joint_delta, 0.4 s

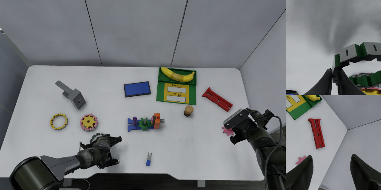R joints 5 54 -49 -16 40 -38, 288 -323 301, 77 -11 -63, 45 -61 66, 47. L joints -41 94 -30 69 25 60, 260 184 45, 48 9 -87, -26 96 -5, 8. Camera 17 27 952, 46 0 -89, 3 -100 2

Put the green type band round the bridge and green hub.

R537573497237260450510 L567429464415263508492
